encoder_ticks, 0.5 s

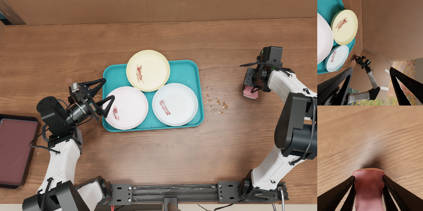R joints -11 113 69 -24 2 8, 426 -338 35, 37 -11 -92, -32 -95 -1, 48. L joints 22 72 26 26 66 -92, 323 213 212, 69 -71 -13, 33 15 93, 80. Camera 24 35 898, 33 2 -94, -2 -100 -2
1929,3332,2830,1781,2067,2134,48,2299,2864,2346,2347,2801,1001,80

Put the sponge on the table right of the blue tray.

1920,3358,2828,1791,2073,2134,42,2299,2866,2346,2347,2801,1002,80
